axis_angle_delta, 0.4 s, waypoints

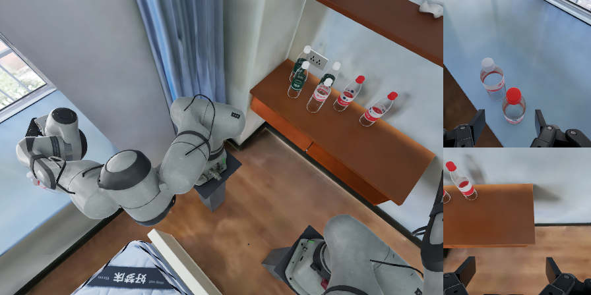R 347 -362 406, 49 1 -87, -1 -100 -1, 88. L -494 766 112, -45 43 -78, 68 73 1, 66. Camera -265 -29 1004, 30 31 -90, 71 -71 0

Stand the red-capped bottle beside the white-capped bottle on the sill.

left position: 1.4 -1.4 2.5; rotation: -0.81 0.30 0.49 0.4; gripper: 6.6
